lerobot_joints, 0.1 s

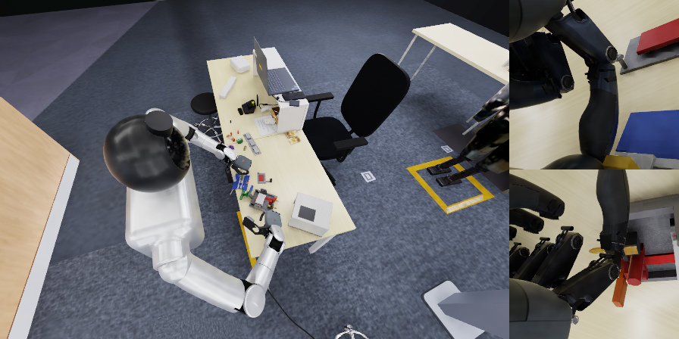R joints -42 -34 67 -82 30 26 -29, 322 -159 71, -31 13 -94, 39 92 0, 37, tips 22 90 51, 6 151 132, -22 87 78, -43 102 82, -63 120 75. L joints -20 31 -53 -90 -46 -21 8, 333 195 22, 1 0 -100, -85 53 0, 0, tips 21 -62 66, 12 -118 126, -18 -101 59, -38 -117 63, -56 -130 67. Camera 177 -462 1081, 19 52 -83, 94 -34 0
{"right_j1.pos": -42.2, "right_j2.pos": -33.9, "right_j3.pos": 67.4, "right_j4.pos": -82.3, "right_j5.pos": 30.2, "right_j6.pos": 25.8, "right_j7.pos": -28.8, "right_grip.pos": 36, "right_thumb_x.pos": 21.8, "right_thumb_y.pos": 89.7, "right_thumb_z.pos": 50.5, "right_index_x.pos": 6.5, "right_index_y.pos": 151.2, "right_index_z.pos": 132.4, "right_middle_x.pos": -22.4, "right_middle_y.pos": 86.5, "right_middle_z.pos": 78.2, "right_ring_x.pos": -43.2, "right_ring_y.pos": 102.2, "right_ring_z.pos": 81.5, "right_little_x.pos": -62.8, "right_little_y.pos": 119.5, "right_little_z.pos": 75.4, "left_j1.pos": -20.1, "left_j2.pos": 31.0, "left_j3.pos": -52.8, "left_j4.pos": -89.7, "left_j5.pos": -46.1, "left_j6.pos": -20.7, "left_j7.pos": 7.8, "left_grip.pos": 0, "left_thumb_x.pos": 20.6, "left_thumb_y.pos": -61.5, "left_thumb_z.pos": 65.8, "left_index_x.pos": 12.3, "left_index_y.pos": -117.8, "left_index_z.pos": 125.7, "left_middle_x.pos": -18.1, "left_middle_y.pos": -101.5, "left_middle_z.pos": 58.8, "left_ring_x.pos": -37.5, "left_ring_y.pos": -117.3, "left_ring_z.pos": 63.5, "left_little_x.pos": -55.6, "left_little_y.pos": -129.6, "left_little_z.pos": 67.2}

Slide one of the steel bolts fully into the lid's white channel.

{"right_j1.pos": -42.2, "right_j2.pos": -33.9, "right_j3.pos": 67.4, "right_j4.pos": -82.3, "right_j5.pos": 30.2, "right_j6.pos": 25.8, "right_j7.pos": -28.8, "right_grip.pos": 39, "right_thumb_x.pos": 21.8, "right_thumb_y.pos": 90.0, "right_thumb_z.pos": 50.3, "right_index_x.pos": 6.5, "right_index_y.pos": 150.7, "right_index_z.pos": 132.3, "right_middle_x.pos": -22.4, "right_middle_y.pos": 86.5, "right_middle_z.pos": 78.1, "right_ring_x.pos": -43.2, "right_ring_y.pos": 102.2, "right_ring_z.pos": 81.5, "right_little_x.pos": -62.8, "right_little_y.pos": 119.5, "right_little_z.pos": 75.3, "left_j1.pos": -20.9, "left_j2.pos": 33.7, "left_j3.pos": -51.4, "left_j4.pos": -94.5, "left_j5.pos": -43.7, "left_j6.pos": -25.0, "left_j7.pos": 8.5, "left_grip.pos": 0, "left_thumb_x.pos": 20.6, "left_thumb_y.pos": -61.6, "left_thumb_z.pos": 65.9, "left_index_x.pos": 12.4, "left_index_y.pos": -117.9, "left_index_z.pos": 125.8, "left_middle_x.pos": -18.1, "left_middle_y.pos": -101.5, "left_middle_z.pos": 58.8, "left_ring_x.pos": -37.5, "left_ring_y.pos": -117.3, "left_ring_z.pos": 63.5, "left_little_x.pos": -55.6, "left_little_y.pos": -129.6, "left_little_z.pos": 67.2}
